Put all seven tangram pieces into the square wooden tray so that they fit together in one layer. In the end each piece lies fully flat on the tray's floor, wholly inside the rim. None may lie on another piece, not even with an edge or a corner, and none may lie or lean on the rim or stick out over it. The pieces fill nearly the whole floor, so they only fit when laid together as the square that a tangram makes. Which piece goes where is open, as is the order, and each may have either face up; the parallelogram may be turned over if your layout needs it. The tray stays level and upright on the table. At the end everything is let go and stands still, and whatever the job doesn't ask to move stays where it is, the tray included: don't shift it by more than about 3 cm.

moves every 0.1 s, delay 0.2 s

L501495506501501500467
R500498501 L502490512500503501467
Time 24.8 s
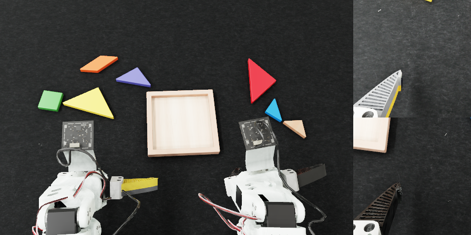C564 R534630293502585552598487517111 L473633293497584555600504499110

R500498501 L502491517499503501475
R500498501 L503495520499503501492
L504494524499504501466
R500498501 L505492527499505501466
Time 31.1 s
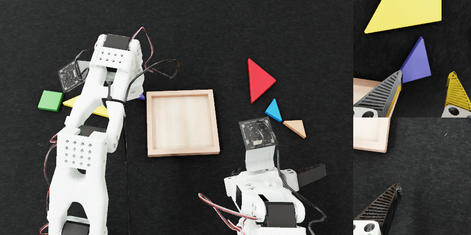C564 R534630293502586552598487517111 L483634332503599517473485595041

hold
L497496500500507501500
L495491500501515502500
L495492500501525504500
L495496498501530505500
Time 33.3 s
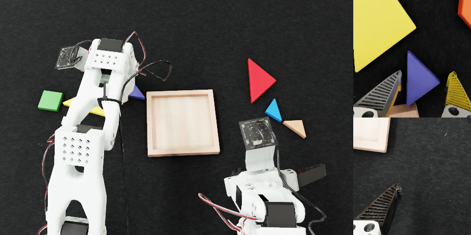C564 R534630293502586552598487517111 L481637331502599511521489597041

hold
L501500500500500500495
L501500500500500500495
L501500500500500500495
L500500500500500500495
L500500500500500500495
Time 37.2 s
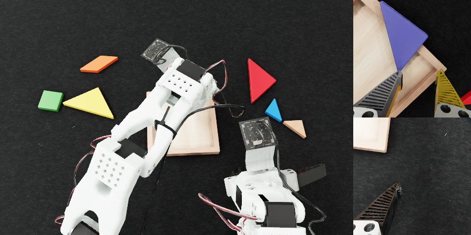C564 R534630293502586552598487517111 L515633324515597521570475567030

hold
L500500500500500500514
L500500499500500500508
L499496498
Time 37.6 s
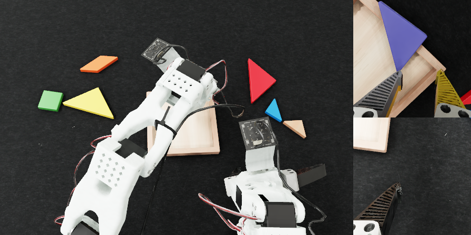C564 R534630293502586552598487517111 L515633324515597521570475566032

L498493498
L498488499501499499500
L497485500501499499500
L482488507500495501500
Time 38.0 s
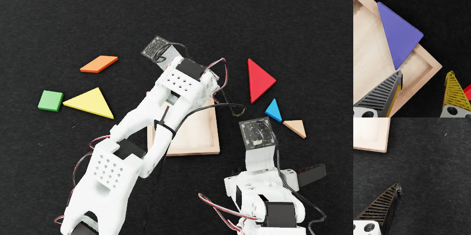C564 R534630293502586552598487517111 L515631324516596523570473566039

L468493515499491502500
R498496505498496499477 L448494519497485503500
R496490511497493498477 L435494519495483504500
R494492516495491497483 L428497513494481504500
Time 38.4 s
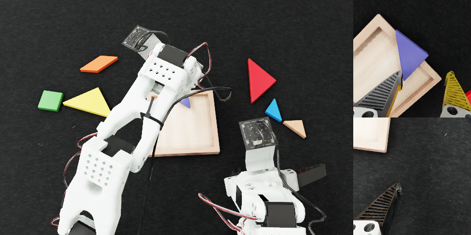C564 R534629294502586551598487517109 L505627327512597523565475572039

R493496519495491497500 L429501508494482503500
R490495522493489497477 L430507497492482502500
R488492525492487496477 L431510492492482501500
R485497529493486496484 L437508485494483500500
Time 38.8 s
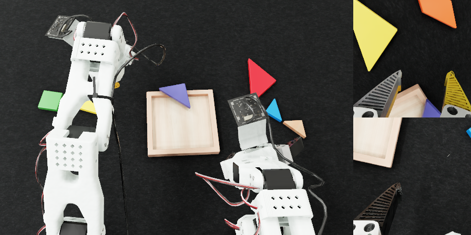C564 R531626300499589546595486529086 L476626331502599516546485588039

R483503531493485496500 L443503484498484500500
R481502529492485496476 L457511485497488500500
R480499528492485496476 L468523488495491499500
R479502525491485496484 L486517493496495499500
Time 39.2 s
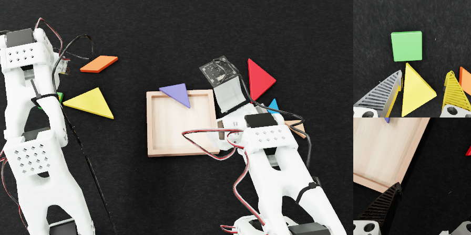C564 R525625312496593536586485549064 L452629326499600509525491597039

R478505524492485496500 L497505497
R476503525493486496500
R475500526494487497500
R476504521495487497500
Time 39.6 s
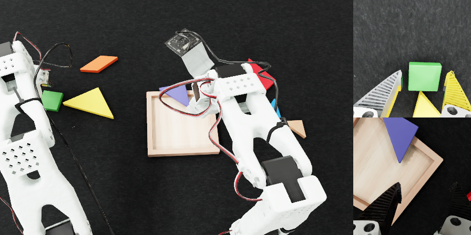C564 R516626323495597525573486567044 L446634323500600505519495598039

R477508515495486497500
R479510506497486497500
R480510500499486498500
R489506498499492499500
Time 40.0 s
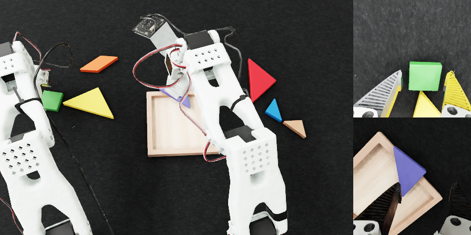C564 R506627330495598517559489580044 L446634323500600505519495598039

R499502498
R502501499
hold
hold
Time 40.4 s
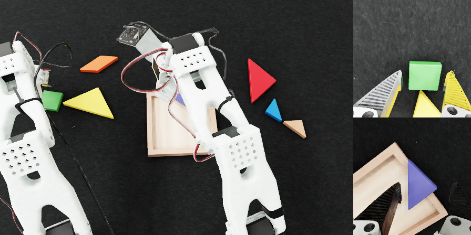C564 R502629329496599515551489585044 L446634323500600505519495598039

hold
hold
hold
hold
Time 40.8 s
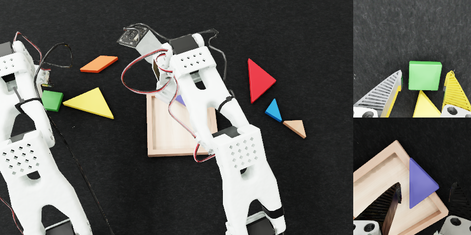C564 R502630329496599515551490585044 L446634323500600505519495598039

R504500501506502503500
R507500500513503505500
R508509497506502502500
R508518498498502499500
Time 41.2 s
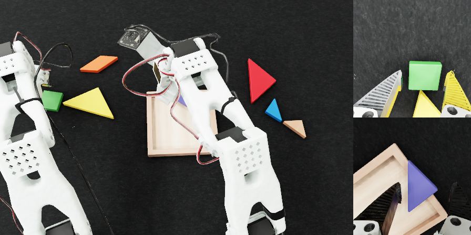C564 R502629329491597525552483584044 L446634323500600505519495598039

R504513500
R502505499499501500500
hold
R501502500
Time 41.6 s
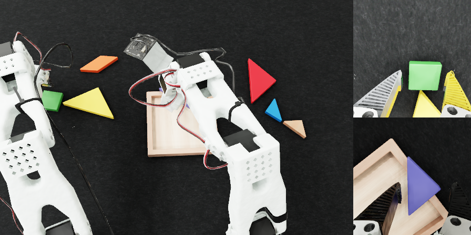C564 R504633329492597524552483584044 L446634323500600505519495598039

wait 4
R501497502501501501500
R501494504503501501500
R501496503
R500499500500500500500
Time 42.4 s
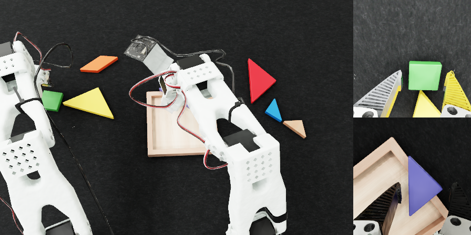C564 R504633329492597525553483583044 L446634323500600505519495598039

hold
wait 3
R500501500500500500495
R500500500500500500495
R500500500500500500495
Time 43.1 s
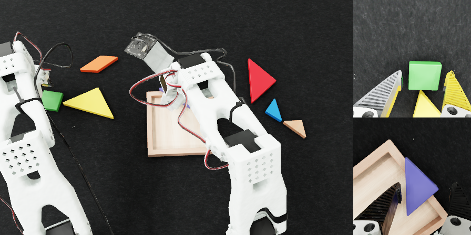C564 R504632330491596526553482583044 L446634323500600505519495598039

R500500500500500500495
R500500500500500500495
R500500500500500500495
R500501499499500500495
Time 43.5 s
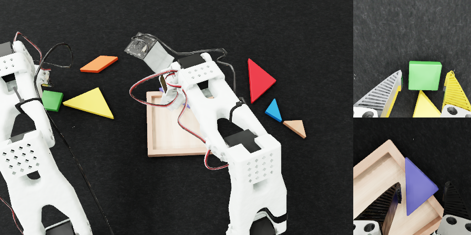C564 R504632330491596526553482583037 L446634323500600505519495598039

R500500500500500500495
R500500500500500500495
R500500499500500500495
R500500500500500500495
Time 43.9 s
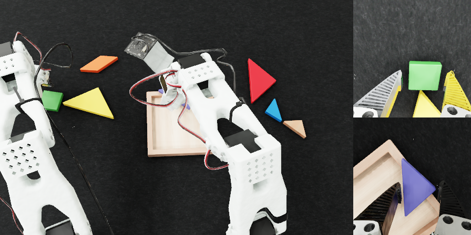C564 R504632330491596526553482583033 L446634323500600505519495598039

R500496500500500500508
R501492499
R501485499502500501500
R500480500504500502500
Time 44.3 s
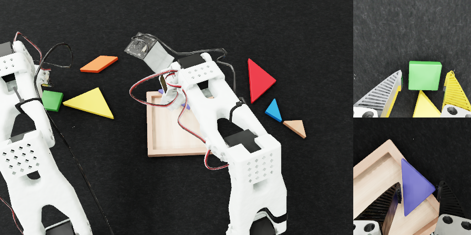C564 R504632329492596526553482583033 L446634323500600505519495598039

R500487500
R500497500
hold
hold
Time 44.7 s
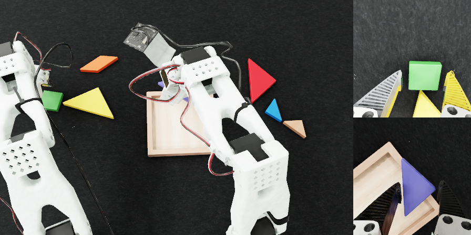C564 R504627330490595530553480582033 L446634323500600505519495598039

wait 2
R512504494494506499500
R523509490488513498500
R527514489487515497500
R524517489488513498500
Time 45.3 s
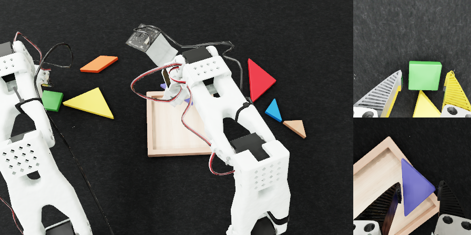C564 R506627329492596526556483581033 L446634323500600505519495598039

R513511493493507499500
R503503498
hold
hold
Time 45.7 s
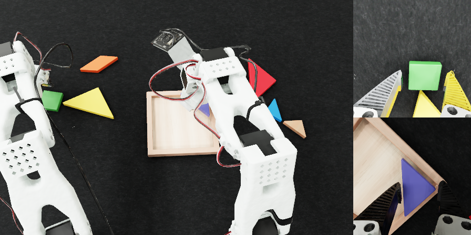C564 R514631326497599515567490574033 L446634323500600505519495598039

hold
hold
hold
hold
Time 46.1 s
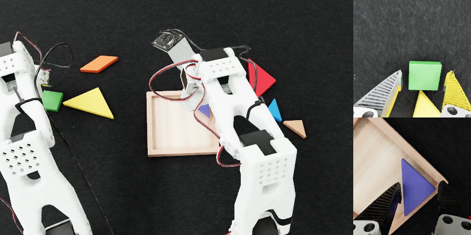C564 R514632326498599514567491574033 L446634323500600505519495598039

R498502500500499500500
R497504501
R497504501
R499504502
R502502503
